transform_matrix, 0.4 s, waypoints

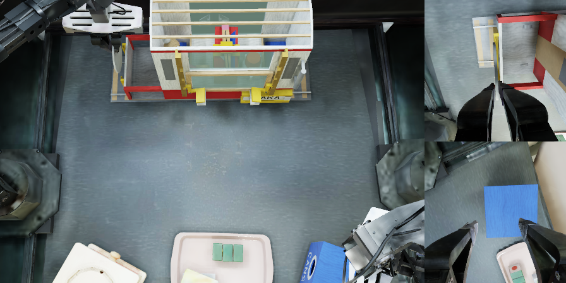R -170 -257 221, -15 -34 -93, -93 37 1, 48. L 284 221 175, -1 0 -100, -2 -100 0, 3. Camera -147 20 976, 26 -1 -96, -2 -100 0
right matrix: -0.342 -0.928 -0.146 -0.170 -0.864 0.372 -0.341 -0.257 0.370 0.009 -0.929 0.221; gripper: 0.048
left matrix: 1.000 -0.022 -0.006 0.284 -0.022 -1.000 0.005 0.221 -0.007 -0.005 -1.000 0.175; gripper: 0.003

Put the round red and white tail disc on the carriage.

right matrix: -0.341 -0.929 -0.146 -0.170 -0.864 0.371 -0.341 -0.257 0.371 0.010 -0.929 0.221
left matrix: 0.999 -0.032 -0.006 0.284 -0.032 -0.999 0.013 0.214 -0.006 -0.013 -1.000 0.171; gripper: 0.000
